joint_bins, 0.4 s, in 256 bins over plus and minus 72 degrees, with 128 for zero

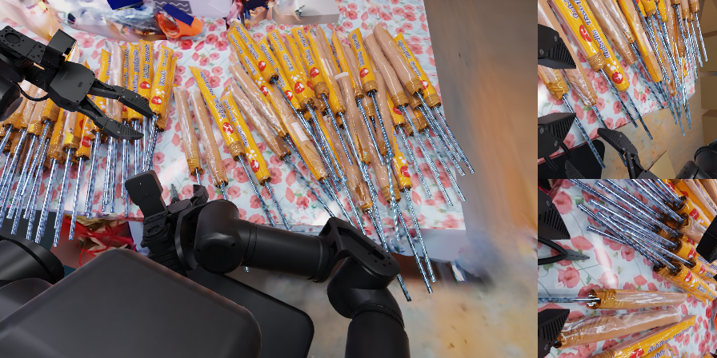R joints -52 -4 83 -117 -101 36 -81, 268 225 102, 48 48 -74, 73 -69 2, 80. L joints 28 71 43 -112 35 25 -84, 360 338 217, 15 -72 -67, -98 -21 0, 52. Camera 147 -73 753, 36 16 -92, 41 -91 0

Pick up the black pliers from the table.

139 129 140 132 151 118 134 178 129 128 128 128 128 128 128 125
